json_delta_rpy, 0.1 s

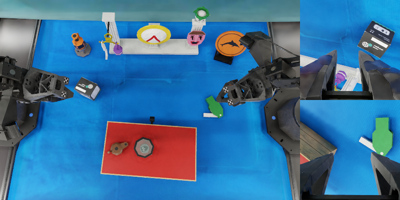R 39 -205 136, 0 46 -89, 38 -82 -43, 45. L 21 221 178, 5 -41 -91, 10 91 -41, 25. Camera -137 -2 687, 28 1 -96, 2 -100 -1

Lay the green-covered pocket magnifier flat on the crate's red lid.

{"right": {"position": {"x": 6.6, "y": 3.2, "z": -16.9}, "rotation": {"roll": -6.4, "pitch": -0.3, "yaw": 1.5}, "grip": 0.63}, "left": {"position": {"x": -3.4, "y": -1.4, "z": 5.0}, "rotation": {"roll": -1.1, "pitch": 0.5, "yaw": 0.3}}}
